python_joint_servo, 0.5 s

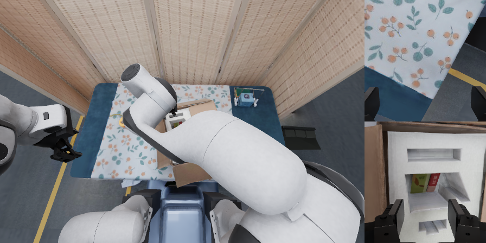R joints 24 11 17 -108 -17 110 -13, 464 84 269, 5 -25 -97, 28 -93 25, 42. L joints 6 -49 15 -142 11 95 32, 272 392 406, 0 0 -100, -89 -46 0, 85. Camera 174 2 889, 39 2 -92, 5 -100 0
right.servo_j([0.426, 0.197, 0.300, -1.878, -0.293, 1.912, -0.228])
right.gripper.move(0.042)
left.servo_j([0.097, -0.849, 0.265, -2.485, 0.196, 1.656, 0.566])
left.gripper.move(0.085)

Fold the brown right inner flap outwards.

right.servo_j([0.459, 0.263, 0.241, -1.915, -0.590, 1.852, -0.087])
left.servo_j([0.097, -0.849, 0.266, -2.486, 0.201, 1.656, 0.569])
